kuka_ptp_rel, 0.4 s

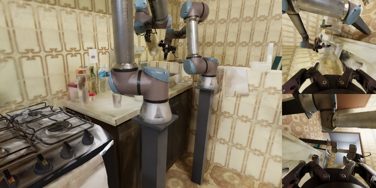R joints 55 -76 99 -40 -63 -87, 365 -327 472, -43 87 -26, -20 19 96, 88. L joints 27 -96 115 -164 -95 -87, 372 -100 598, 30 -76 -58, -22 53 -82, 84. Camera -404 1016 546, 59 -76 -28, -79 -61 0

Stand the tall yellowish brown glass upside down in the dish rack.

R: PTP_REL {A1 3.40, A2 15.47, A3 -3.33, A4 16.54, A5 2.33, A6 -13.97}
L: GRIP(43.8)
